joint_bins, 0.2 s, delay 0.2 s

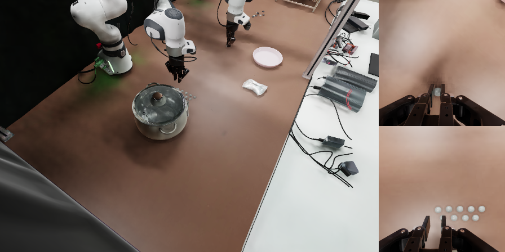R joints -23 -1 28 -158 2 157 -85, 390 -487 79, 0 0 -100, 100 -4 0, 23. L joints -43 47 -8 -88 8 134 -92, 470 3 23, 0 1 -100, 63 -78 -1, 14. Camera 857 -1143 855, -28 47 -84, 85 52 0

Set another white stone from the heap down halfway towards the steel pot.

129 125 128 128 132 125 125 65 128 125 128 128 128 125 128 80
